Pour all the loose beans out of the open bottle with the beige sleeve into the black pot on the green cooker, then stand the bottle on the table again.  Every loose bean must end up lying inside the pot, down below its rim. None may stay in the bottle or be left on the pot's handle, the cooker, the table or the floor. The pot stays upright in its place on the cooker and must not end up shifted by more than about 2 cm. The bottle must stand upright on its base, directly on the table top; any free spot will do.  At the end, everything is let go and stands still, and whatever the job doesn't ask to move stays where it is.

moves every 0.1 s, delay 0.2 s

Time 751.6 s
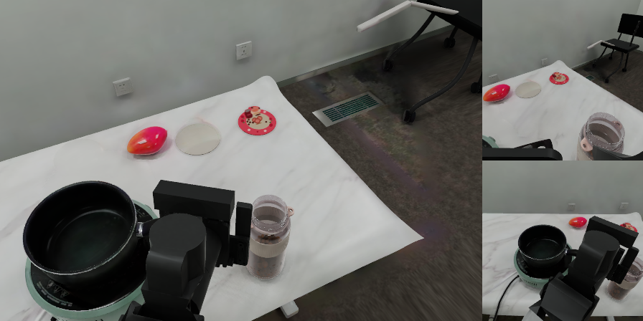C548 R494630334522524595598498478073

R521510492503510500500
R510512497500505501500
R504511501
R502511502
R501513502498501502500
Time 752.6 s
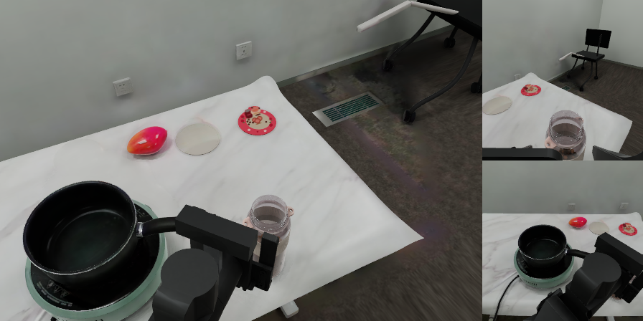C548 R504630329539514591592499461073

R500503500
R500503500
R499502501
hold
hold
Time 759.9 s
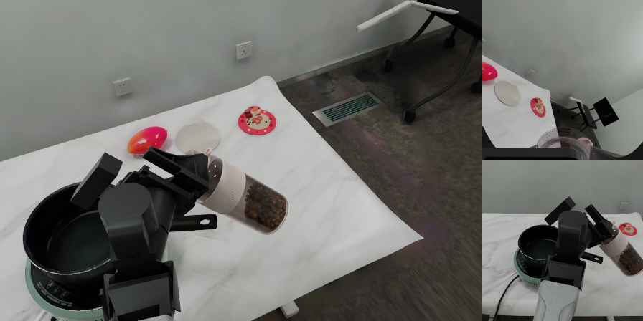C548 R480619353505509600560420504060

R465493500495495471490
R465494500495496471490
R467495498496497471490
R467496498496498470490
R470498497496500469490
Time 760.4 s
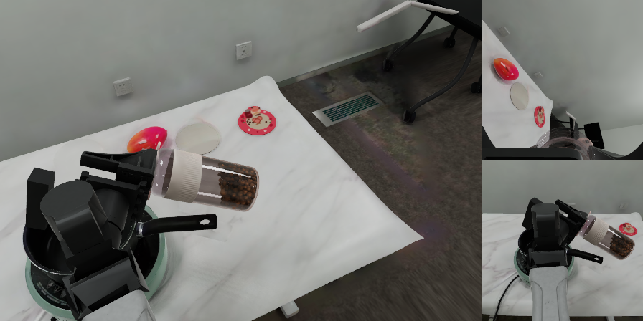C548 R461619354494516598531407517060

R473498497496501468490
R478498496497503468490
R481498495497504468490
R485498495497505467490
R488499494497506467490
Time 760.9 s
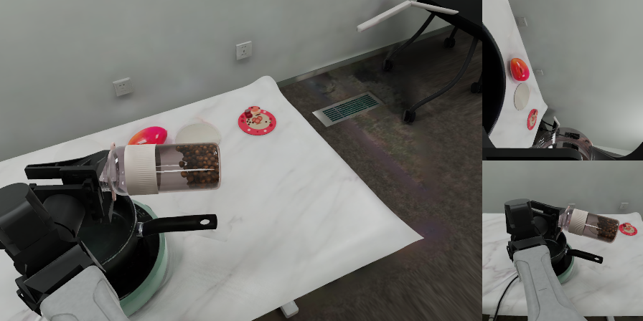C548 R446620354493523597499403523060

R492498494497507466490
R494498493497507466490
R496497493496507465490
R497496492496507465490
R498495492496507465490
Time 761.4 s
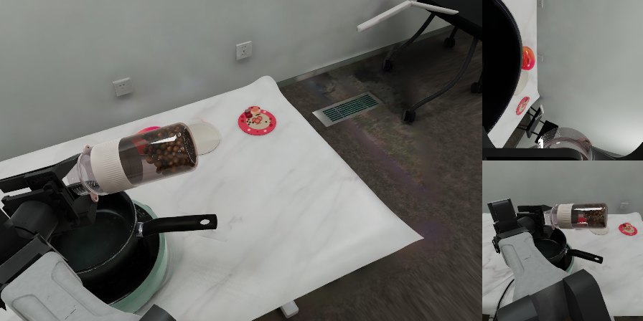C548 R438621353503528596468409527060

R499496491495507464490
R499496490495506464490
R499495490495506464490
R500494489495505464490
R500494489495505463490
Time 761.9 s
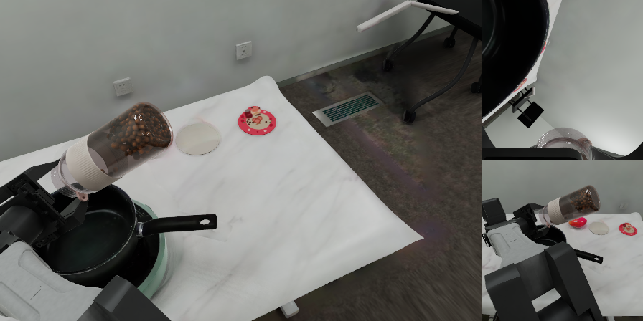C548 R433621352516530594442426533060

R500494489495505463490
R500494489496504463490
R500494489496504463490
R500493488497504463490
R499491488498503463490
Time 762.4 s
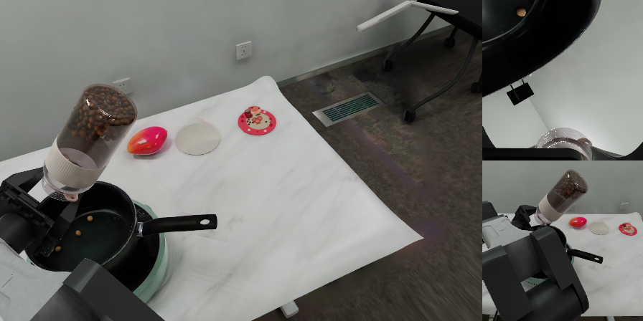C548 R430622351527530592421452539060

R498490488499503463490
R500489489501502471490
R500488491503502475490
R500487491503502478490
R500488492500499471490
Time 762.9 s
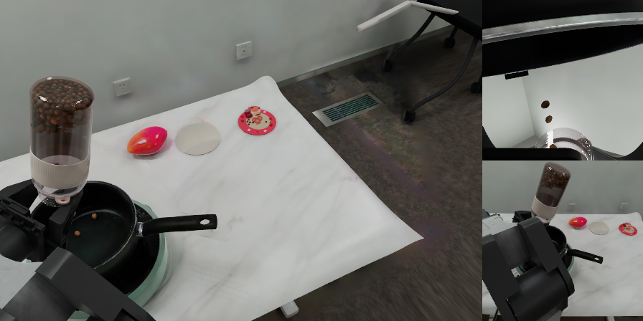C548 R428623349536525590411482541060

R499489493495497465490
R501489493506501491490
R503488493518507521490
R503487493511503505490
R502488494498498477490
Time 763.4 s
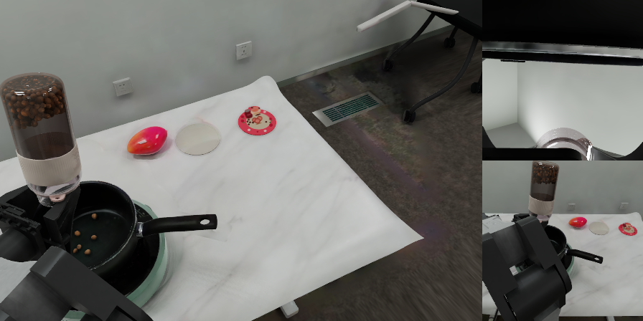C548 R428623348539522589408501540060

R503489493504500489490
R504488492515505516490
R503486493509502502490
R502486493498497476490
R501489493499498479490
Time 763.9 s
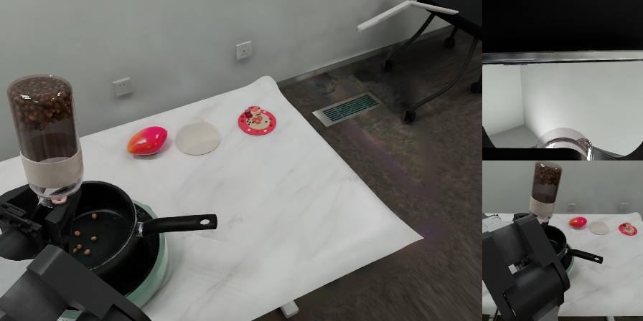C548 R428623348539522589409494542060

R503489493506501496490
R502486493510502505490
R502486494510502505490
R501486494509502502490
R500486494508502500490
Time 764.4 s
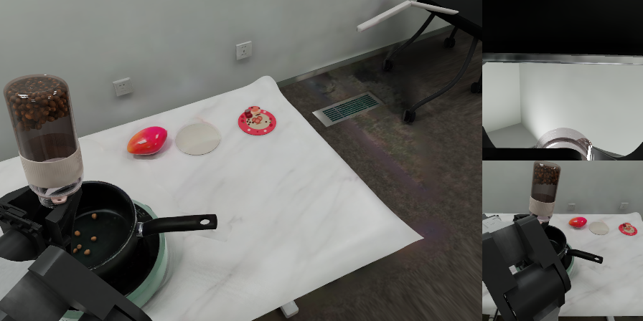C548 R428623348540522589409501541060

R500486494508501499490
R500487495507501498490
R500490495506501497490
R501492497505501497490
R501495498503501498490
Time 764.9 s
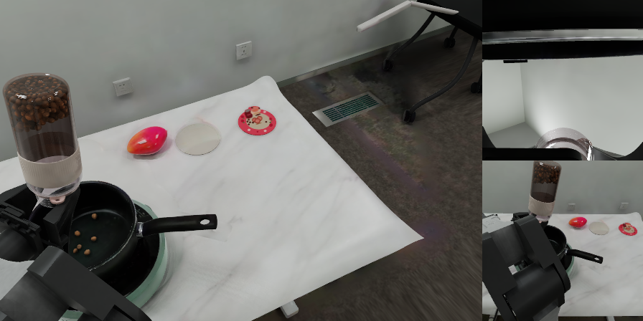C548 R428622347540519590409496541060

R501498499
hold
hold
R500502500
R500502500
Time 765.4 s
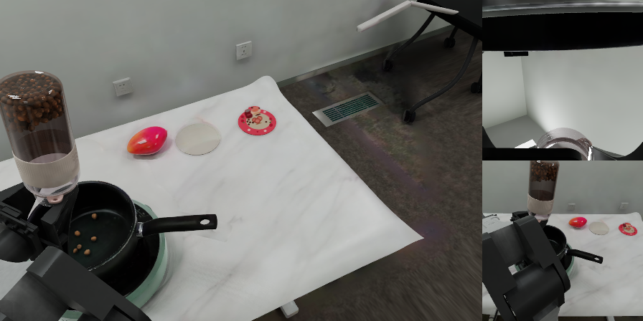C548 R428619347541515590409496542060

hold
R499502500
R499502500
R499502501
hold
